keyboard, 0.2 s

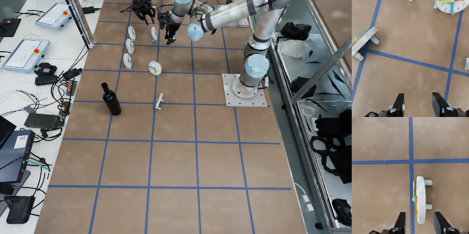R -140 877 1207, 31 95 -5, -95 32 1, 40. L -20 848 1001, -26 96 12, -24 -18 95, 40. Camera 1008, 3 88 48, 100 -4 0

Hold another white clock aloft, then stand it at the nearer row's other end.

L> a15 f8 s21 k7 e9 l2
